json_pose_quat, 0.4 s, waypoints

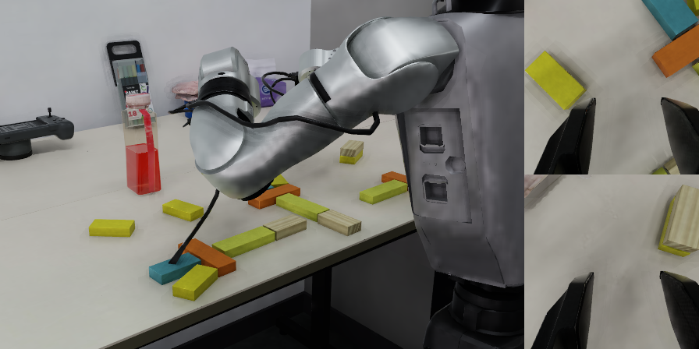R 402 -151 69, 44 -46 -77, -71 -71 2, 42. L 316 111 73, 50 -33 -80, -54 -84 1, 42. Camera -393 630 386, 73 -60 -34, -63 -77 0
{"right": {"position": [0.402, -0.151, 0.069], "rotation": [0.136, 0.870, -0.358, 0.309], "gripper": 0.042}, "left": {"position": [0.316, 0.111, 0.073], "rotation": [0.094, 0.911, -0.265, 0.303], "gripper": 0.042}}

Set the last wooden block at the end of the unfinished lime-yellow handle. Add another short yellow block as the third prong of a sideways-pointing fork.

{"right": {"position": [0.402, -0.222, 0.069], "rotation": [0.183, 0.812, -0.453, 0.318], "gripper": 0.043}, "left": {"position": [0.362, 0.144, 0.058], "rotation": [-0.002, 0.984, 0.018, 0.178], "gripper": 0.044}}
